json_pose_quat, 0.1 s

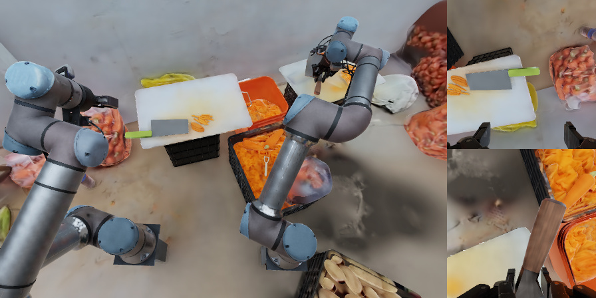R 806 -521 531, 1 2 -100, -4 100 2, 34. L 379 371 806, 49 1 -87, -2 100 0, 88. Camera -119 -47 1441, 48 1 -88, 3 -100 1
{"right": {"position": [0.806, -0.521, 0.531], "rotation": [0.004, -0.018, 1.000, 0.012], "gripper": 0.034}, "left": {"position": [0.379, 0.371, 0.806], "rotation": [0.253, -0.010, 0.968, 0.004], "gripper": 0.088}}

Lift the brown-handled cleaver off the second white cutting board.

{"right": {"position": [0.818, -0.488, 0.530], "rotation": [0.041, -0.041, 0.998, 0.024], "gripper": 0.000}}
